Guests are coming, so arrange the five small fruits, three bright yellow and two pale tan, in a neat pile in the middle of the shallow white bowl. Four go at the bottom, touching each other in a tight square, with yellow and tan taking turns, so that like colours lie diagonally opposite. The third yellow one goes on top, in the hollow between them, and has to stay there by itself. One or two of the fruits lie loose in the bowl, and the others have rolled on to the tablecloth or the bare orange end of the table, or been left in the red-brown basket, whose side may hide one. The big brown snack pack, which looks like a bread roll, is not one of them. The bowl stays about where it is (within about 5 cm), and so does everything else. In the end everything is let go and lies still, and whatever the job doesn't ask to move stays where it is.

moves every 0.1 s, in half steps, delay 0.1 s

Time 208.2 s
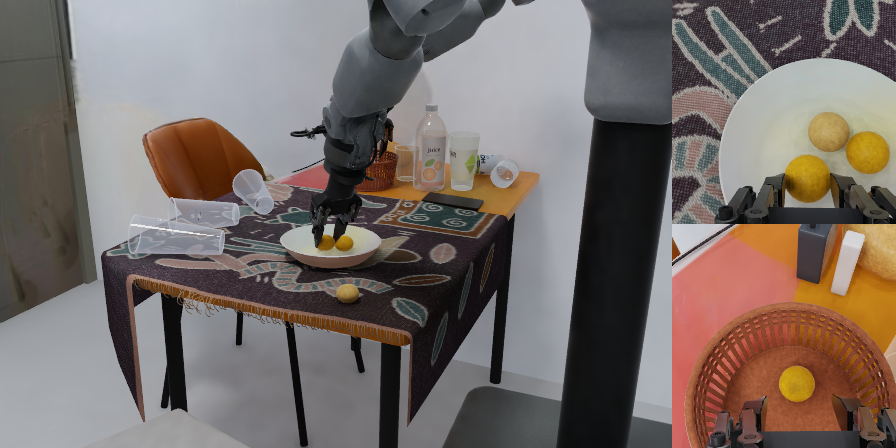C518 R524603714490587548598499522054e607489666 L494609564479591537588500548037e523493464

hold
L497510504
L493522507
L495522509
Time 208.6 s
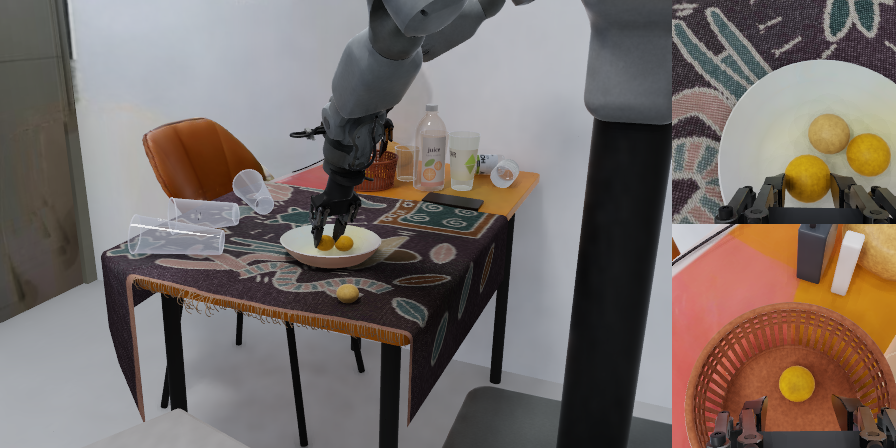C518 R524603714490587548598499522054e607489666 L494610565480591537588500548037e523494465

L499518508e488494527
L501508508e487486524
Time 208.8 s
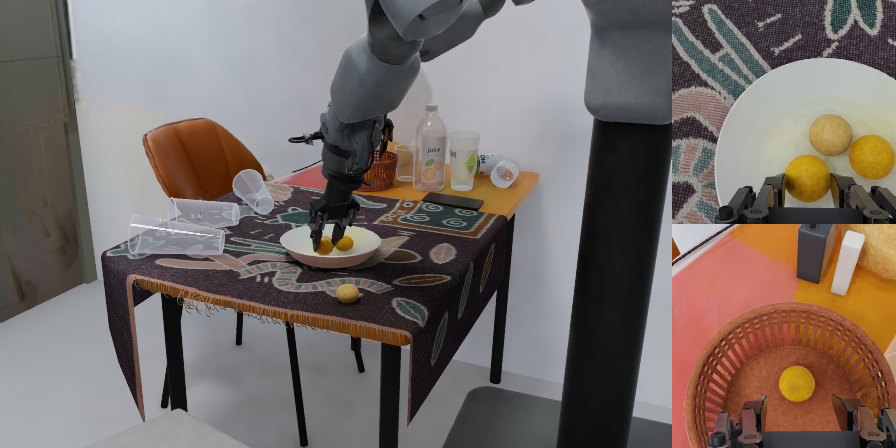C518 R524603714490587548598499522054e607489666 L494612566480591537588500548037e522494467

L497504504
L494502501
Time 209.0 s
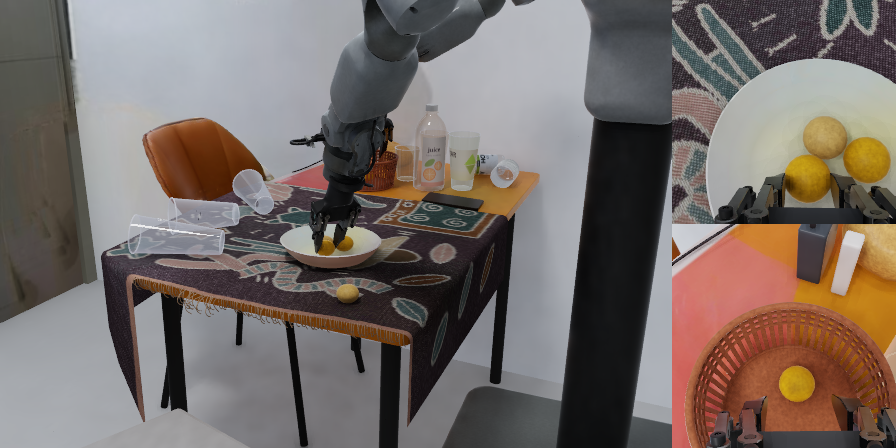C518 R524603714490587548598499522054e607489666 L494613567480591537588500548037e521493469

hold
L500500500500498500514
